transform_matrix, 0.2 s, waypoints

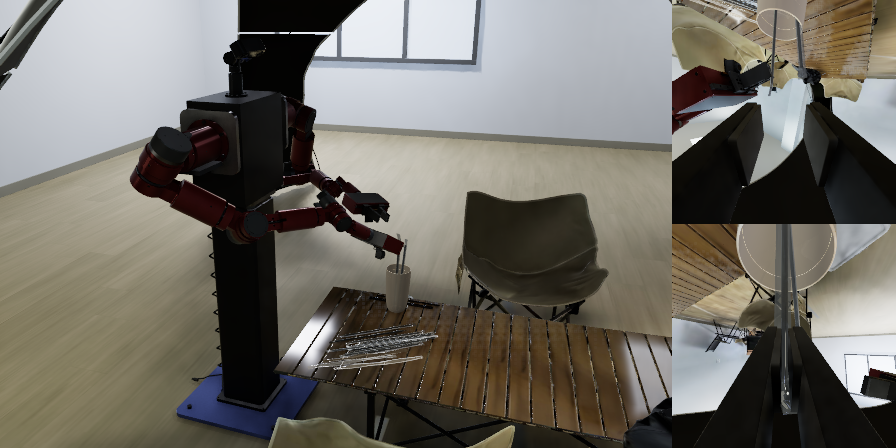R 513 89 232, 41 75 -53, -88 47 -1, 4. L 425 218 286, 75 -63 -21, 61 78 -16, 31. Camera 952 -1674 976, -32 88 -34, 94 34 0
right matrix: -0.238 -0.882 0.408 0.513 -0.470 0.472 0.746 0.089 -0.850 -0.014 -0.527 0.232; gripper: 0.004
left matrix: -0.262 0.605 0.751 0.425 0.005 0.780 -0.626 0.218 -0.965 -0.161 -0.208 0.286; gripper: 0.031

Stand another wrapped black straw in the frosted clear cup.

right matrix: -0.239 -0.881 0.408 0.513 -0.470 0.473 0.745 0.088 -0.850 -0.014 -0.527 0.231; gripper: 0.019
left matrix: -0.262 0.605 0.752 0.425 0.005 0.780 -0.626 0.218 -0.965 -0.160 -0.208 0.286; gripper: 0.029
